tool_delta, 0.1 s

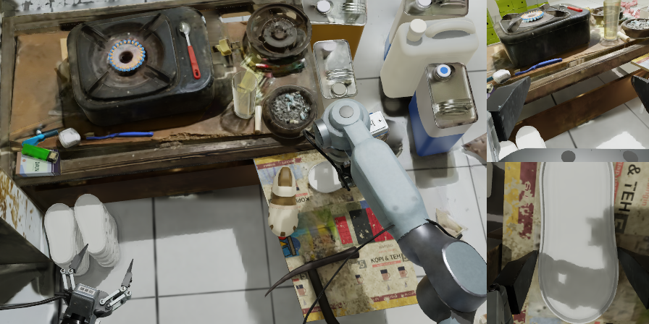R 222 1382 515, 9 100 3, 36 0 -93, 73. L -253 1169 270, 26 25 93, 95 12 -30, 89. Camera 1405, 0 93 36, 100 0 0

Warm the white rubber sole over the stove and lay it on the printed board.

R499501502500499500459 L494521509499502505499
